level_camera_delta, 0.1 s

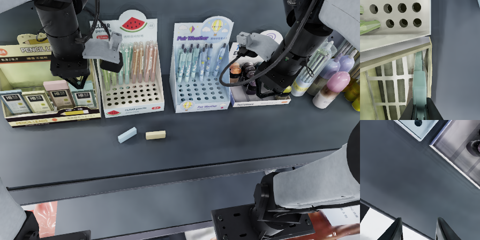R 228 410 387, -5 99 15, 66 -8 75, 29. L -187 431 392, -2 100 2, 21 2 -98, 9. Camera 554, 7 82 57, 100 -9 0

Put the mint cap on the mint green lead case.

R500500500500500500501 L499497501500500501494
